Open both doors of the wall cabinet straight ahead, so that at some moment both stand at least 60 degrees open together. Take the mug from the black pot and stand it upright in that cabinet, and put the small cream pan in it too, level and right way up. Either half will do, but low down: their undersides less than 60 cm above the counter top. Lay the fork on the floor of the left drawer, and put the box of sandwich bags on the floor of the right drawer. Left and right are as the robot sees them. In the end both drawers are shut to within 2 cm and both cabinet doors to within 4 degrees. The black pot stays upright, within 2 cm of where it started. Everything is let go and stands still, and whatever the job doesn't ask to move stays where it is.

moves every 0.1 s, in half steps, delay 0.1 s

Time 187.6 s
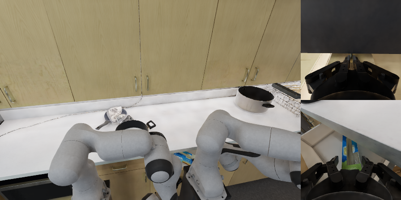C532 R580741435434567533558518580067e642620338 L549751397575496566503600503008e506633355

R496496501 L516496464494500507492
L516496464494500507492
L516496464494500507492
L516496464494500507492
L516496464494500507492
R515486495 L516496464494500507492
R529472488 L516496464494500507492
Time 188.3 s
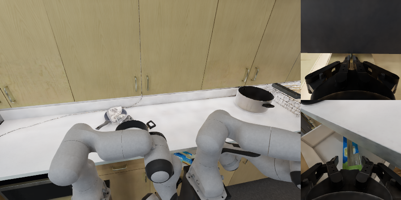C532 R580741435434567533558518580067e641619337 L549751397575496566503600503008e506633355

R541458478 L516496464494500507492
R549448471 L516496464494500507492
R550444468 L516496464494500507492
R548442467 L516496464494500507492
R545442469e464418476 L516496464494500507492
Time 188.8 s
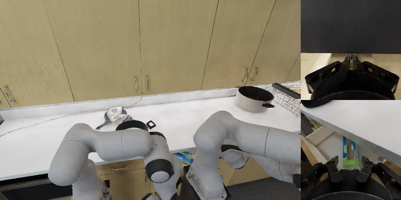C532 R588734431434568533559519579067e636612330 L549751397575496566503600503008e506633355

R545444471e468418487 L516496464494500507492
R547446473 L516496464494500507492
R547446471 L516496464494500507492
R546450475e471422502 L516496464494500507492
R541452478e472426506 L516496464494500507492
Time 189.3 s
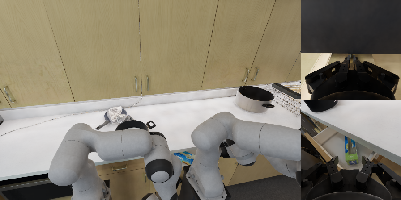C532 R597724426434567533558519579067e629599325 L549751397575496566503600503008e506633355

R528468483 L516496464494500507492
R515482489 L516496464494500507492
R505490497 L516496464494500507492
R501494504 L516496464494500507492
R503494507506500501500 L516496464494500507492
